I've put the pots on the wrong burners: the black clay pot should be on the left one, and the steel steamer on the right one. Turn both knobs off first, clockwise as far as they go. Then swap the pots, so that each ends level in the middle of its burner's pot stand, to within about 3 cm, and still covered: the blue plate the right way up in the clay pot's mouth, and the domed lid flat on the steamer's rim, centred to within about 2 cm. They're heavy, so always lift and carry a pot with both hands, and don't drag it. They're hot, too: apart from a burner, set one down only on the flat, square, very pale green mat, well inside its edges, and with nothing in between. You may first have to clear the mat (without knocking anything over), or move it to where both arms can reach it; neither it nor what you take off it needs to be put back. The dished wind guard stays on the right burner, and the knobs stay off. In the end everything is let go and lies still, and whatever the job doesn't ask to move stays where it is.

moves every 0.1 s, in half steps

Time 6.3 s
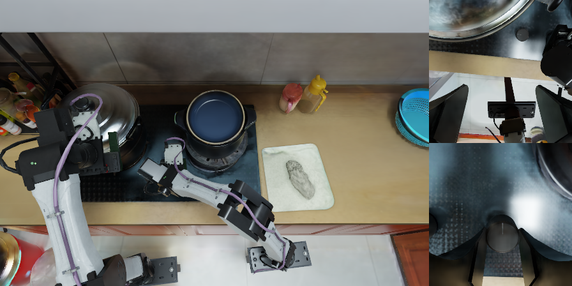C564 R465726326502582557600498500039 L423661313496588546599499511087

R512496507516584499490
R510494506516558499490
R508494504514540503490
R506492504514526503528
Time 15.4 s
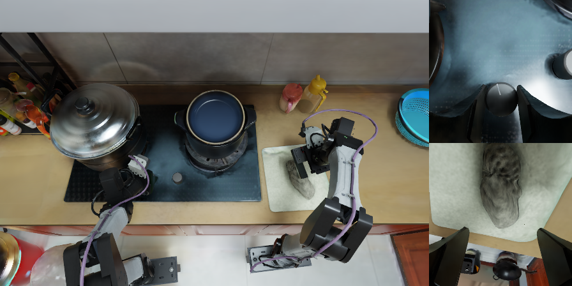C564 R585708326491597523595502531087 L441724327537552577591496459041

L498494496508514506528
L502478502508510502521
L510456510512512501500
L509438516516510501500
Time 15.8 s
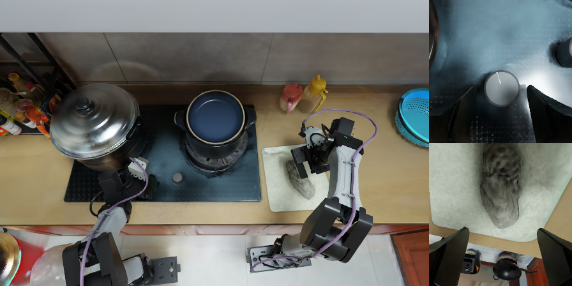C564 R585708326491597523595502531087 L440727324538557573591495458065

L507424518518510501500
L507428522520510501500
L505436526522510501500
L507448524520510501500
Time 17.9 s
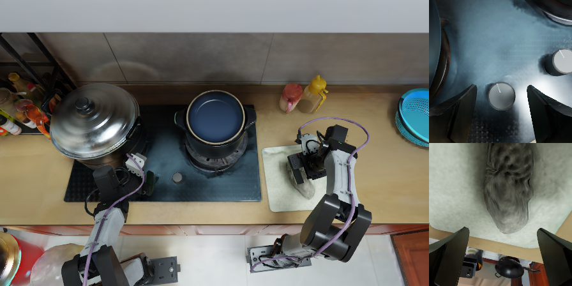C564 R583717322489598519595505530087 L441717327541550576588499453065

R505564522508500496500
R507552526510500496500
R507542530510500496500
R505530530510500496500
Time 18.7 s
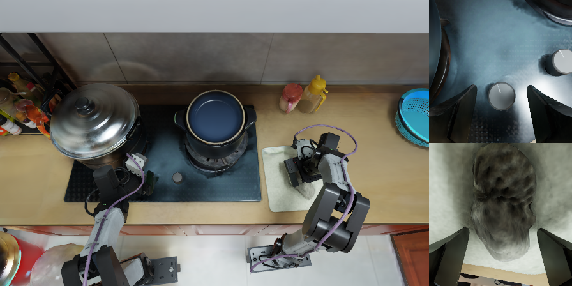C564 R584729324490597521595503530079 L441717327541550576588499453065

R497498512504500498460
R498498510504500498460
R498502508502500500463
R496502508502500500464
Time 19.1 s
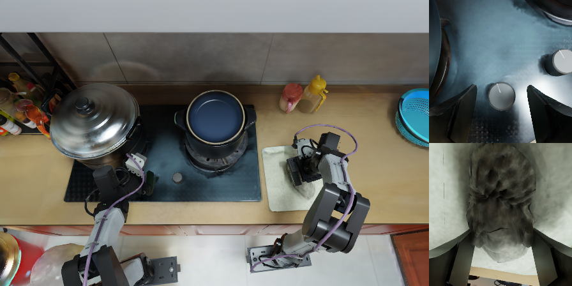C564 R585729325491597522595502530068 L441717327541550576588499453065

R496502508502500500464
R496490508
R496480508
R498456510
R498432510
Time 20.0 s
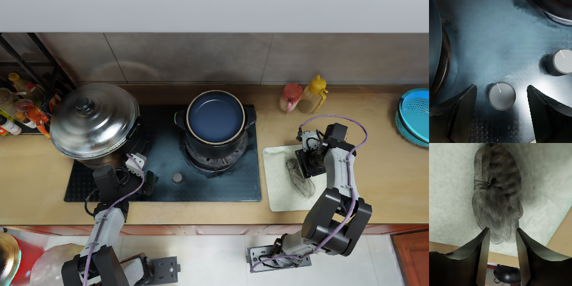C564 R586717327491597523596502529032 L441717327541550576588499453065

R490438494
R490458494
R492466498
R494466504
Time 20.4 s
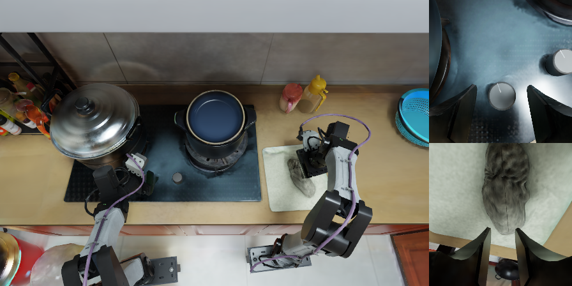C564 R585715326490597520596504529031 L441717327541550576588499453065

R496464506506498498500
R496464508506498498500
R496468508506498496500
R496480504
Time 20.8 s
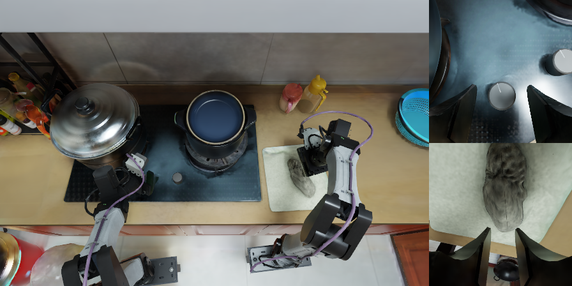C564 R584711326491597523595502530031 L441717327541550576588499453065

R498492500
hold
hold
hold
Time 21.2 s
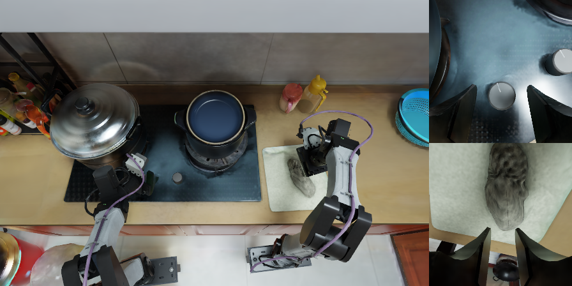C564 R584710326491597523595502531031 L441717327541550576588499453065

hold
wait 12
R502516502500498500540
R502530502500496500540
R502548502500494502540
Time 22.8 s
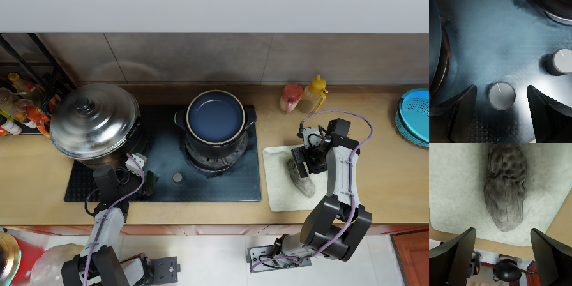C564 R584711327491597523595501531073 L441717327541550576588499453065

R502564500500492502518
R500574498498490502511
R502572500500488500500
R502566506502490500500
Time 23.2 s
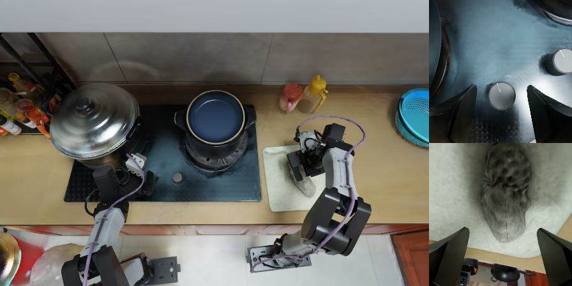C564 R585720327490597521594502533087 L441717327541550576588499453065

R502562506502490500500
R500552506502492500500
R498546504502492500500
R494540502502494500500
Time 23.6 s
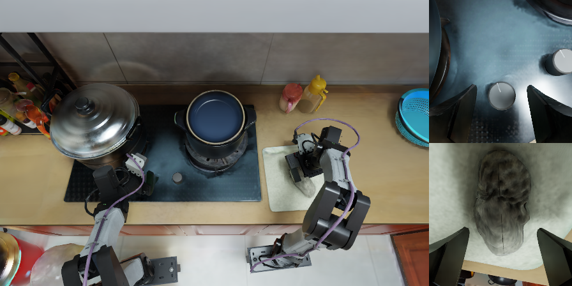C564 R585725328491597522594501534087 L441717327541550576588499453065

R494538500502494502500
R494534496500494502500
R492526494498494502500
R492522492498494502460
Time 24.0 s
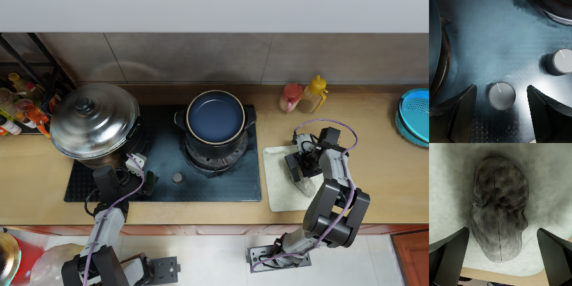C564 R586728329491597523594500534079 L441717327541550576588499453065

R490520490498494502460
R490518490498494502460
R490524490498494504460
R491530488496494504460
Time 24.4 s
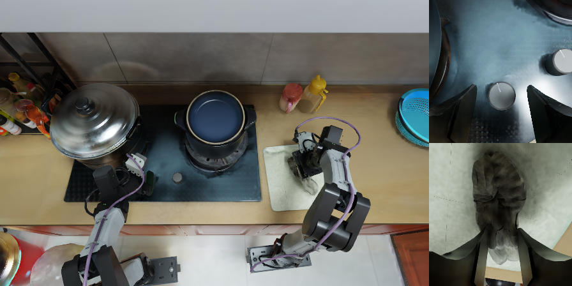C564 R586724330493596526594497534027 L441717327541550576588499453065

R489546483492494506466
R485552479490494508482
R485552479490494508487
R483550479490494508487
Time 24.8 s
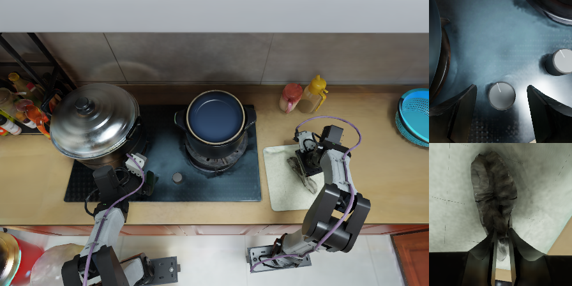C564 R587723331494596527594497534014 L441717327541550576588499453065

R483550479490494508488
R485550479490494508490
R483550479490494508490
R483552479490494508490
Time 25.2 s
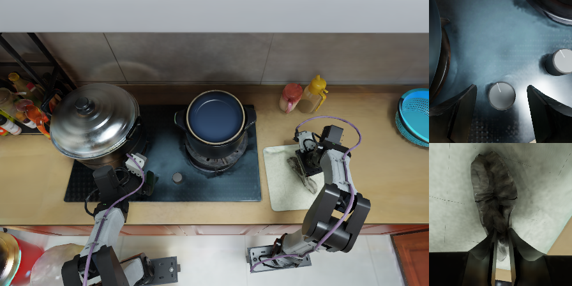C564 R587723331494596527594497534014 L441717327541550576588499453065

R483550479490494508490
R483550479490494508490
R483550479490494508490
R483550479490494508490
R483550477488494507490
R487534479490494508490
R491518482490494508490
R495498482490494508490
R499478486490494508490
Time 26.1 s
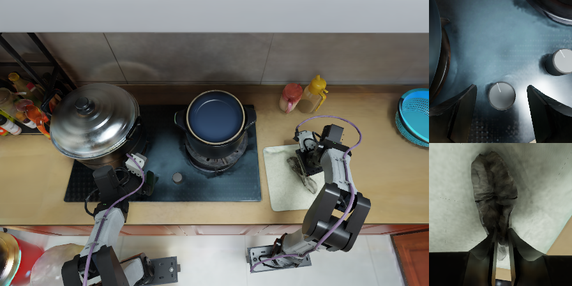C564 R587722331493596526594497534013 L441717327541550576588499453065

R503460488492494506490
R505448486492494506489
R503450482490494508492
R503452482492494508492
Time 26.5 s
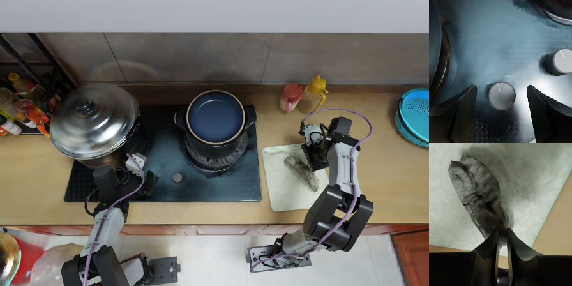C564 R590713333494596526594497534010 L441717327541550576588499453065

R499466482492494508492
R493480482492494508492
R489492481492494508492
R489500485494494508492
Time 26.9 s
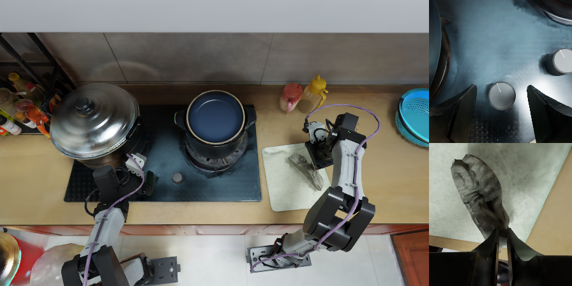C564 R591709332493597525594498534010 L441717327541550576588499453065

R491502488494494508492
R492504490496494506492
R492502492498494506492
R492502494498494506492
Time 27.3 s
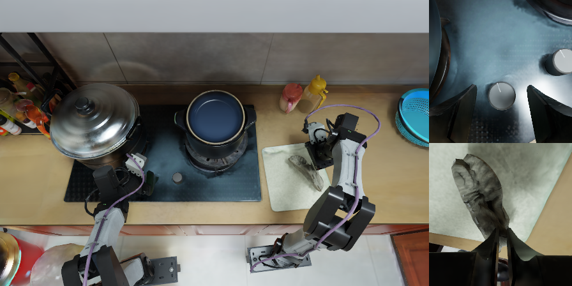C564 R591709331492597523594499535010 L441717327541550576588499453065

R492502494498496506492
R492502496
R496502498
hold
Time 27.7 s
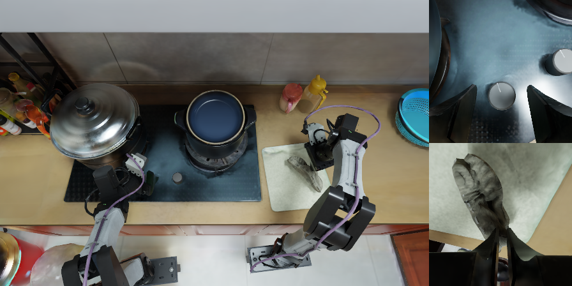C564 R590709330490597522593502537010 L441717327541550576588499453065

hold
hold
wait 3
R518490501502506500492
R536482500502510500492
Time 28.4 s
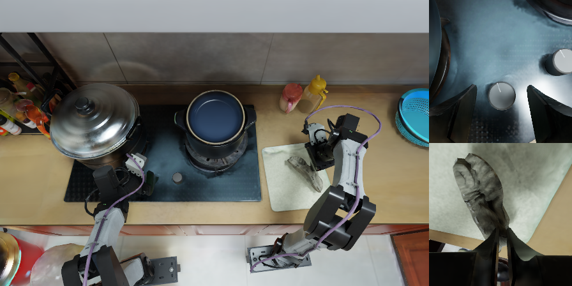C564 R591709330489597523594502535010 L441717327541550576588499453065

R570474499504520500492
R594474496506528500492
R615482491510536502492
R623488487512538505492
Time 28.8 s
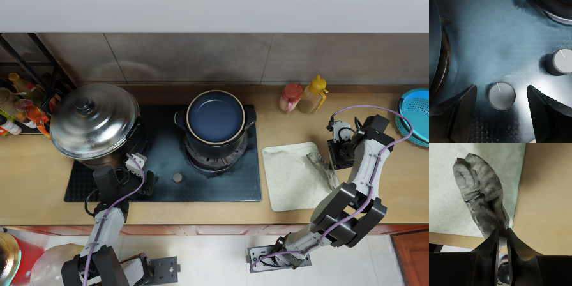C564 R608705330494596528598501518010 L441717327541550576588499453065

R625496488514540505492
R627498492516540503492
R624510496518540501492
R630516502520542499492
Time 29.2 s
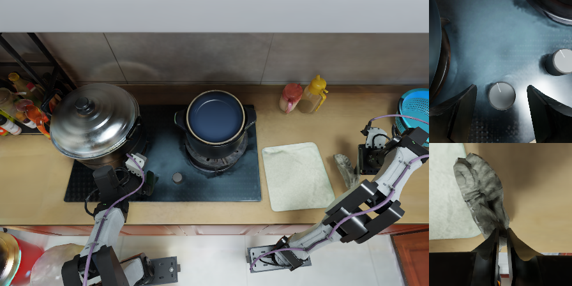C564 R629706325499594534600503496010 L441717327541550576588499453065

R608546509516532499492
R589572518514522495492
R555578522512510495492
R531574525510504494492
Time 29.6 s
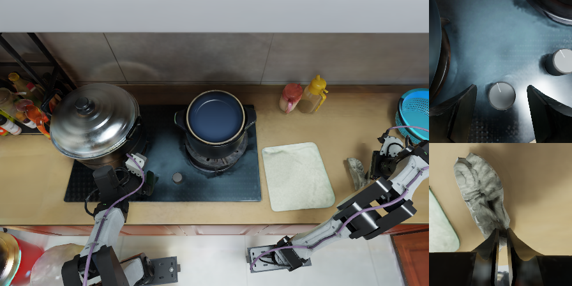C564 R642716325503593537599503485010 L441717327541550576588499453065

R515560521508502496492
R511550519508502496492
R509536514506502496492
R507530512506502496492
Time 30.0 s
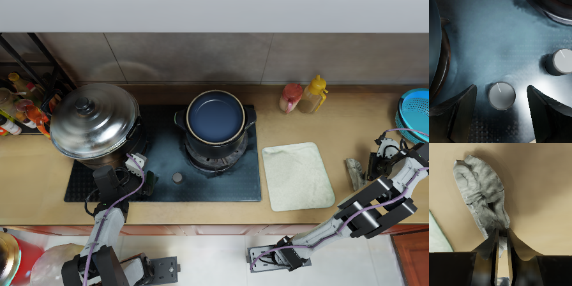C564 R643720326504592539599502485010 L441717327541550576588499453065

R505526512
R504526510
R502524510
R502524510
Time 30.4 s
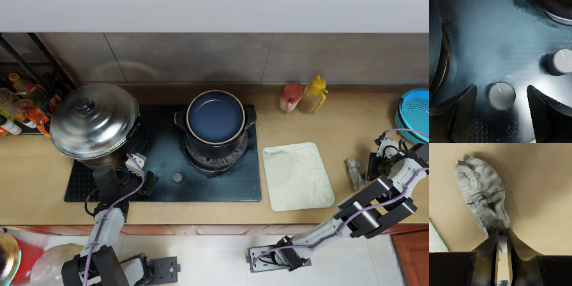C564 R644721326505592540599501485010 L441717327541550576588499453065

R500520508
R496514504
R494512502
R492510500498502506492
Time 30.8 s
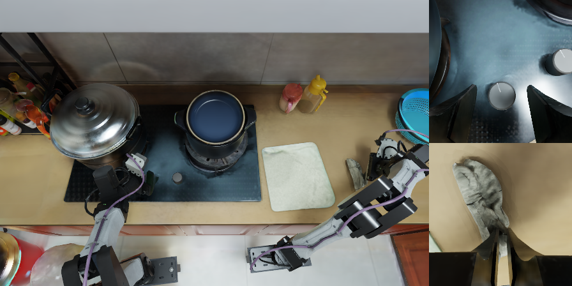C564 R645723327507591541599499484010 L441717327541550576588499453065

R490508498498502506492
R488506497498500506492
R488504497498500506492
R488504497
R490504498
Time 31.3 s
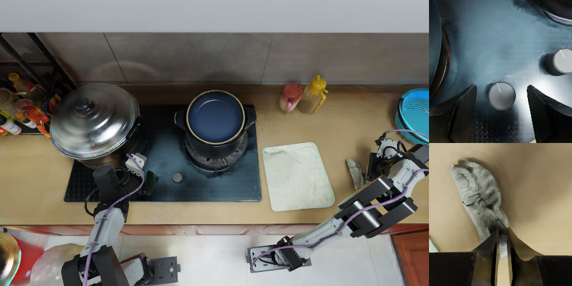C564 R645723327508591541599499483010 L441717327541550576588499453065

R490502498
R490502498
R490502498
R490500498
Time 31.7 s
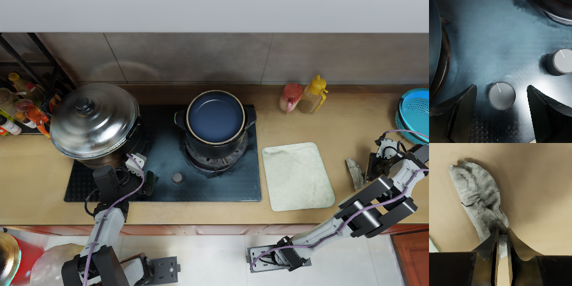C564 R645723327507591542599500483010 L441717327541550576588499453065

R492500496
R492500496
R494500496
hold
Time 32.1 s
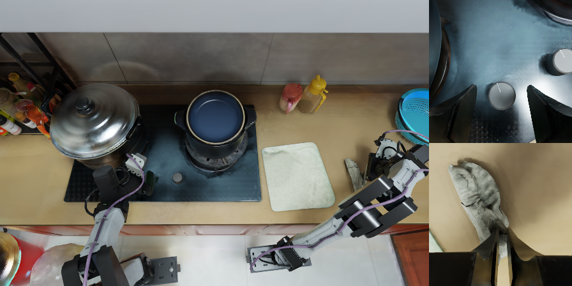C564 R644724327505591542599502483010 L441717327541550576588499453065

hold
hold
R504498498
R506498500
